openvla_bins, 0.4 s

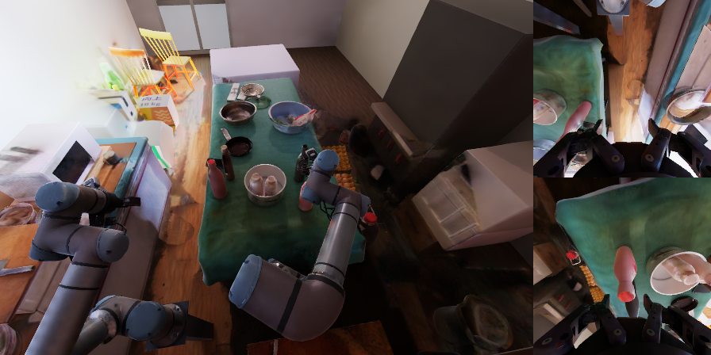R 233 -14 1030, 6 15 99, -99 -10 8, 69. L -547 108 822, -7 20 98, -99 14 -9, 88. Camera 1110, 0 -62 -78

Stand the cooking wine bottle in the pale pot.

128 131 139 128 128 128 201 128 128 128 128 128 128 255
